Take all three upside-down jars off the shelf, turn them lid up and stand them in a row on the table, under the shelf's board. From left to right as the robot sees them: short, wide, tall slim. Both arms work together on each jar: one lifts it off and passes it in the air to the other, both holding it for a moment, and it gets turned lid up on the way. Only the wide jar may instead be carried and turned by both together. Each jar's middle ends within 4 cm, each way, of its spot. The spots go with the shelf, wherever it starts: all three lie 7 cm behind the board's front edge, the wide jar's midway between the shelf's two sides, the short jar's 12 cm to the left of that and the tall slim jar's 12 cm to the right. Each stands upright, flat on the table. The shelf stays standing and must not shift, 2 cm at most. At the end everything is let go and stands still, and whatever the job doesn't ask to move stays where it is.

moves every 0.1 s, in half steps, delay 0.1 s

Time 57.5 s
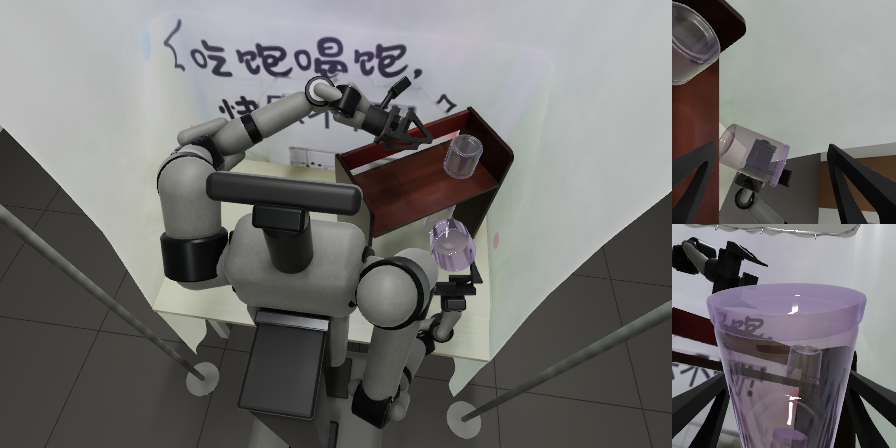C557 R568710370490432573598480494084e520708286 L550665409591533475513419442089e432653390

R497566522472496506490 L522498507517502513500e519440510
R498556530476496505490e490506519 L522488509521500510500
R495560540474492505490e490508525 L522494509521500510500
R499552537477494508490 L518502504516502509500
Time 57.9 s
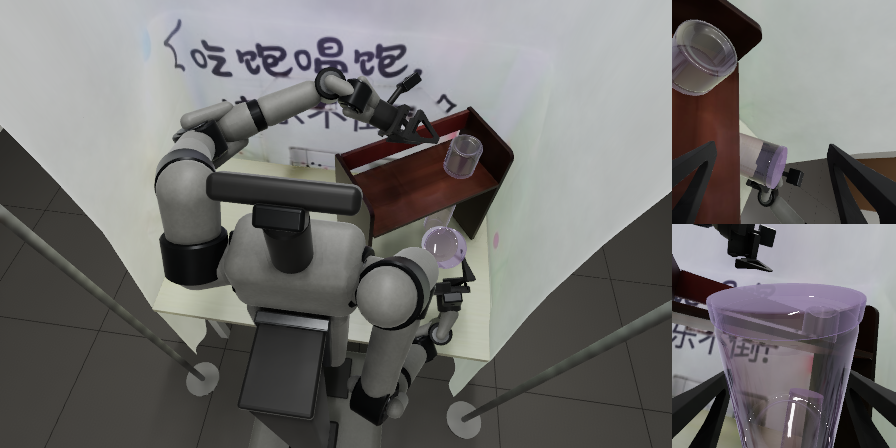C557 R566722376487446583598482504084e520708288 L553666412588544481521429433089e435645391

R497550539477494506490 L519502506516502509500e520452503
R494554547474492505490 L520504508517500513500e524444502
R498540535482494504490 L518494504514502508500
R497534537482494504490 L518490504515502505500
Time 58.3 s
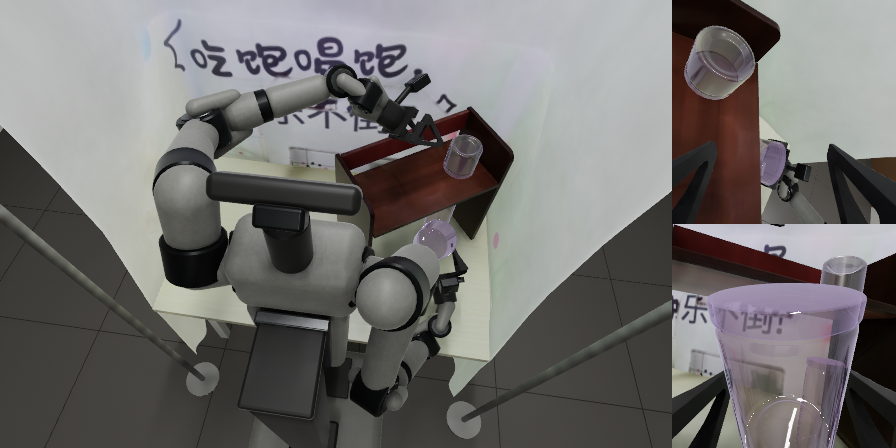C557 R564731385482460590598486513084e520710292 L555669415583554487527439425089e439638392

R492546548476492505490 L518500508518500508500
R490542548478492504490e495506527 L517504506519500510500e523460498
R493540550478494504490e493506528 L520504503519502510500e526454495
R490544555474494505490 L520500508521502510500
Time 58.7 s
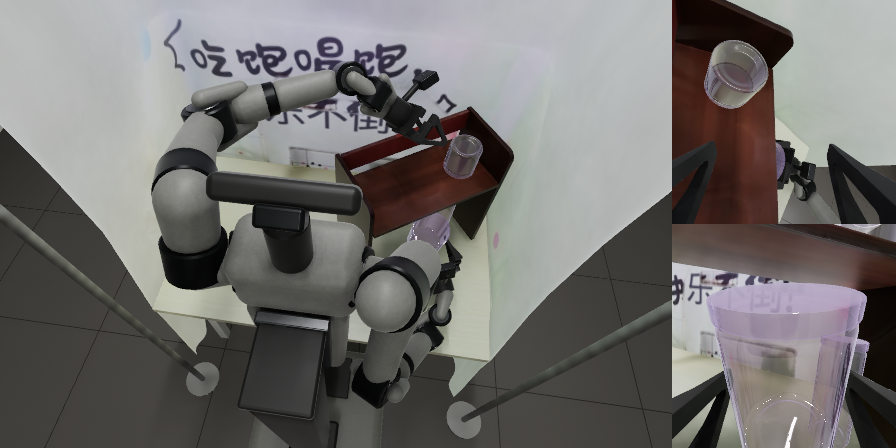C557 R562739394477473593597489521084e521711296 L557670418579561495532451419089e443632392

R490540553477494506490 L522496507517502506500
R490532553480494503490 L521508505519504510500
R485532552480494503490 L521510510521502511500e531466493
R487528545482494502490 L518506504518502508500e528464490
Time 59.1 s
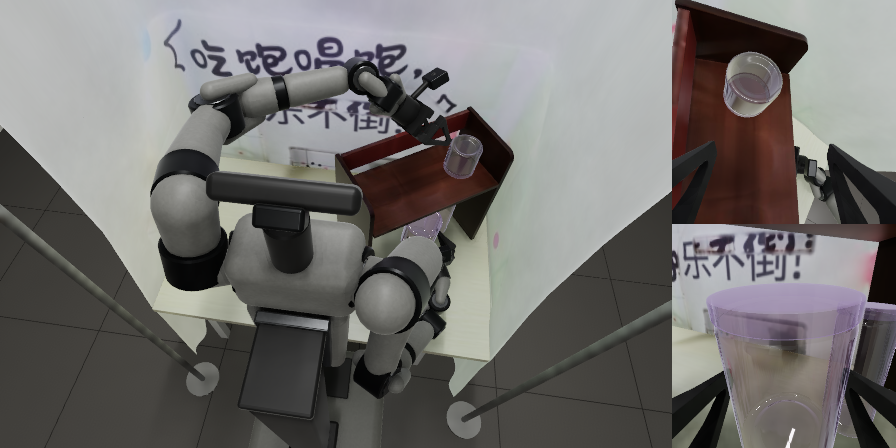C557 R560747405472488595596496527084e522712300 L560672421574567503535465413089e448627391

R492524535485496501490 L523504504520504508500
R493522528487498500490 L524506508522504507500
R493524522488498502490 L523514504518504508500
R494520513492498503490 L517508500512504504500
